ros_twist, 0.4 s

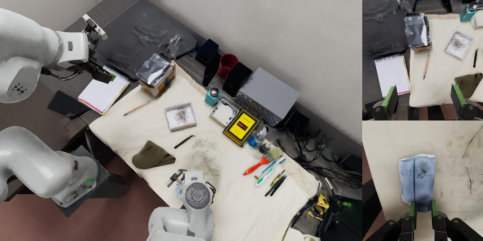R 250 -134 34, -1 -2 -100, 100 1 -1, 26. L 344 353 384, 44 -1 -90, -3 -100 -1, 87. Camera 224 -91 987, 24 22 -94, 67 -74 0

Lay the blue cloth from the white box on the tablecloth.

right_twist: {linear: {x: 0.000, y: -0.002, z: -0.004}, angular: {x: 0.00, y: 0.00, z: 0.00}}
right_gripper: {position: 0.000}
left_twist: {linear: {x: 0.000, y: 0.000, z: 0.000}, angular: {x: 0.00, y: 0.00, z: 0.00}}
left_gripper: {position: 0.087}
